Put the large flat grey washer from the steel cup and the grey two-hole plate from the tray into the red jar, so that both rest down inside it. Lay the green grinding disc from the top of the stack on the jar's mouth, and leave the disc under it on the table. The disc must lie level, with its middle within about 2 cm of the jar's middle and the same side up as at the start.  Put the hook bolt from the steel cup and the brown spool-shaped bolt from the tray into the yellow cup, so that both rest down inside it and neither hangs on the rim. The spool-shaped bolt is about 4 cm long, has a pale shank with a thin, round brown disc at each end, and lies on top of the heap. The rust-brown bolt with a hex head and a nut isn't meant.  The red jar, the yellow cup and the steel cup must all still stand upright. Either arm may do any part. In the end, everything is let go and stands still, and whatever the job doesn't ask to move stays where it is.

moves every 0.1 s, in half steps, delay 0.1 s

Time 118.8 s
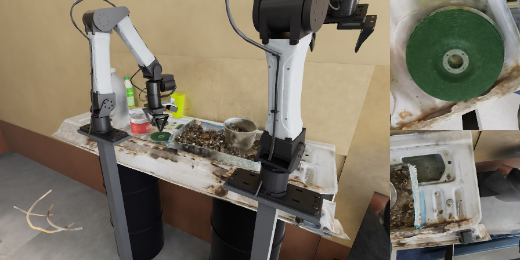C523 R589511409527587541583501444098 L454597483501600501552500415098

L479572483
L488560493
L503540505
L508530507
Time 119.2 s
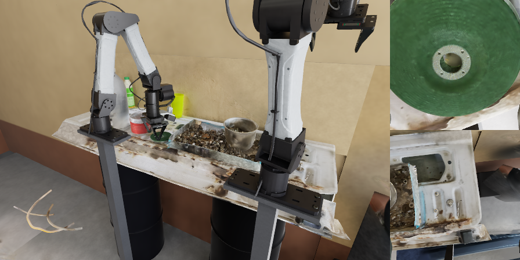C523 R589511409527587541583501444098 L452607481499600499552500415098

L507522506
L506514504
L506508504
L507504506
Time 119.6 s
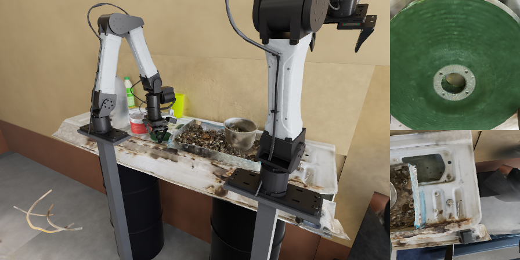C523 R589511409527587541583501444098 L453610482500600500552500415098

L504504503
L499504498
L496504495
L496504495
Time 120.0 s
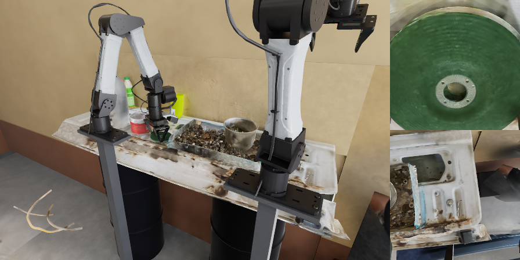C523 R589511409527587541583501444098 L454610483501600500552500415098

L496504495
L496504497
L496502497
hold
hold
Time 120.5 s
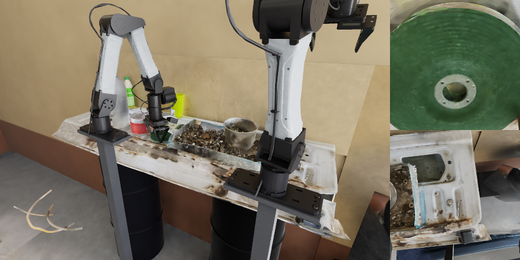C523 R589511409527587541583501444098 L454610483500600500552500415098

L498500501501500502495
L498500501501500502495
L498500501501500502490
L498500501501500502490
L498500501501500502490
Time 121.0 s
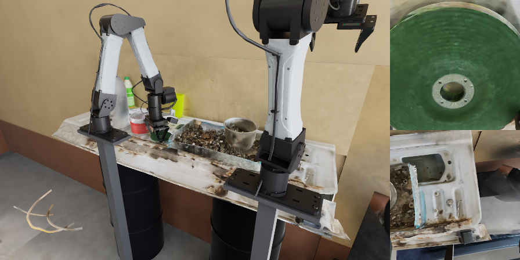C523 R589511409527587541583501444098 L454610482500600500552500414093

L498500501500500500495
L498500501500500500495
L498500501500500500495
L498500501500500500505
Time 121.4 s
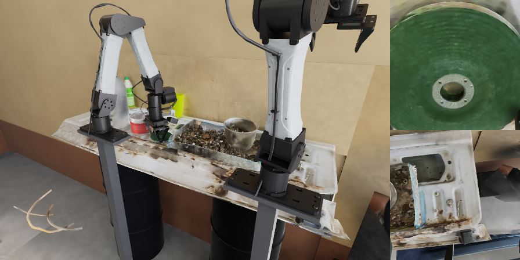C523 R589511409527587541583501444098 L454610482500600500552500414093

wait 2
L500496500
L500492500
L500480500
L501468502
L498436505502506499500
L497408512504512498500
L481398526502538499500
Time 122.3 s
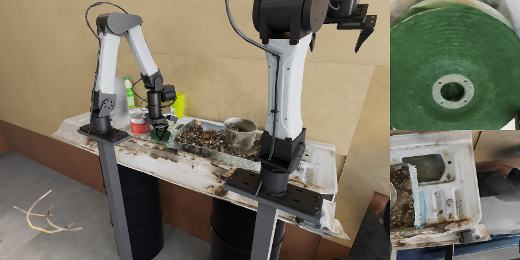C523 R589511409527587541583501444098 L454608482499600499552500414093

L460406532499560503500
L440418533496580506500
L436422528496594506500
L438422532496600506500
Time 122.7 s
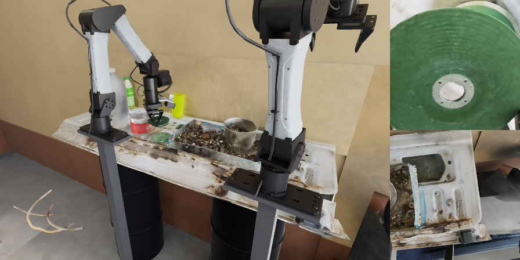C523 R589511409527587541583501444098 L451593489502600502535501406093

L442422536497604504500
L443438538499604503500
L440450537499604503500
L437472541497578504500
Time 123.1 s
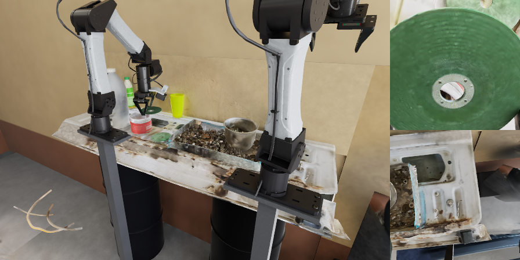C523 R589511409527587541583501444098 L442583497500600501492501400093

L436484548499552503500
L443504547498532501500
L449518542498522501500
L466518531500516500500
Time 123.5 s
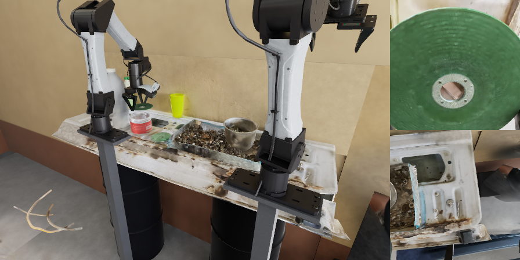C523 R589511409527587541583501444098 L430581505499600500465499406093

L481510529504512498500
L493500523505510497500
L500496518504506498500
L501496513503504496500
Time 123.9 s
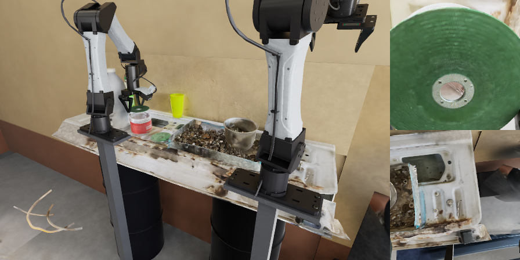C523 R589511409527587541583501444098 L426584507498600499461498408093

L501496511
L501496506
L501496506
L503496505
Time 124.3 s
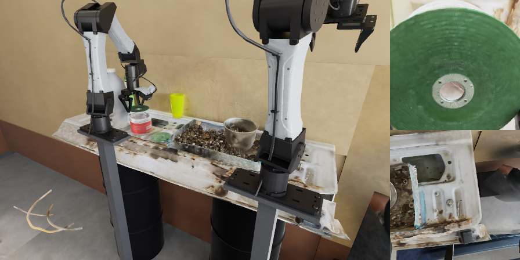C523 R589511409527587541583501444098 L426584508498600500460499408093

L504496505
L504498503
hold
hold
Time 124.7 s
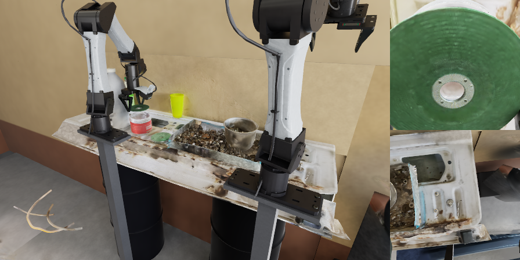C523 R589511409527587541583501444098 L426583509499600500459500409093

hold
L501506497
L501514497
L499528498
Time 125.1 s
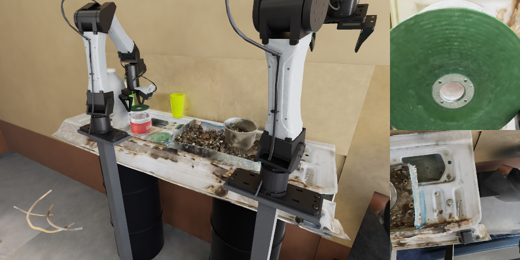C523 R589511409527587541583501444098 L426583509500600500459500409093

L500542496
L498544492
L498538490
L499524494
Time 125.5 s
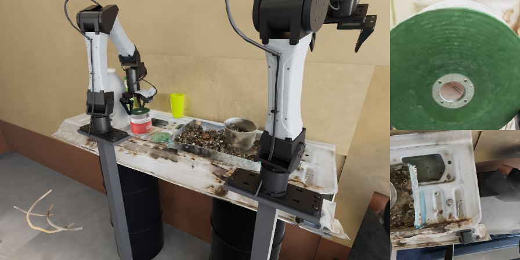C523 R589511409527587541583501444098 L427588510500600500459500409093

L499518494
L498514490
L496512486
L497512484496500502514
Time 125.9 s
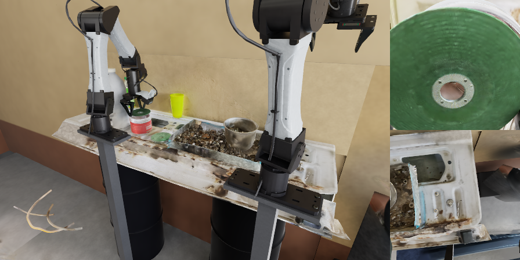C523 R589511409527587541583501444098 L427589511500600502459502409093

L497512484496500502507
L497512484496500502505
L496508486
L499504494
